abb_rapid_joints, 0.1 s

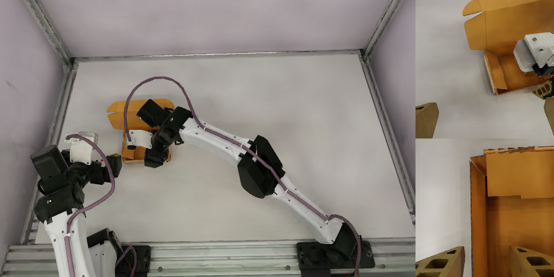R joints 55 155 145 -54 -20 -32, 302 226 36, -5 52 -85, 100 3 -4, 35. L joints 26 39 34 -36 28 22, 242 333 173, 79 -13 -59, -17 -99 0, 88. Camera -141 21 943, 49 2 -87, -1 -100 -3
T_ROB_R: MoveAbsJ [55.3,155.0,144.5,-54.4,-19.6,-32.2], vmax, fine, tool0;
T_ROB_R: g_MoveTo 35.0;
T_ROB_L: MoveAbsJ [25.8,39.2,33.7,-36.0,27.6,22.2], vmax, fine, tool0;
T_ROB_L: g_MoveTo 88.4;

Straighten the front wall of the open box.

T_ROB_R: MoveAbsJ [55.3,154.6,144.1,-54.3,-19.6,-32.1], vmax, fine, tool0;
T_ROB_R: g_MoveTo 29.6;
T_ROB_L: g_MoveTo 89.2;
